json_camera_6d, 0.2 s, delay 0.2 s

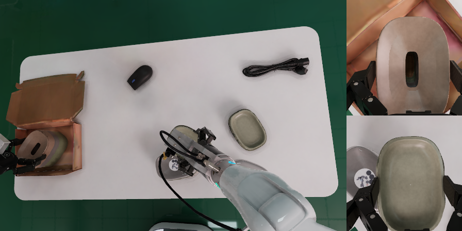R 44 89 742, -24 -11 96, 53 -85 3, 87. L -494 116 876, 39 -24 89, 81 56 -20, 96. Camera 894, -16 -13 -98
{"right": {"position": [0.044, 0.089, 0.742], "rotation": [-0.811, -0.522, -0.265, 0.533, -0.845, 0.034], "gripper": 0.087}, "left": {"position": [-0.494, 0.116, 0.876], "rotation": [0.445, -0.795, -0.411, 0.806, 0.556, -0.203], "gripper": 0.096}}

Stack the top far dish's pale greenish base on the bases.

{"right": {"position": [0.159, 0.073, 0.761], "rotation": [-0.649, -0.715, -0.260, 0.744, -0.668, -0.023], "gripper": 0.075}, "left": {"position": [-0.494, 0.116, 0.876], "rotation": [0.446, -0.795, -0.412, 0.805, 0.557, -0.203], "gripper": 0.083}}
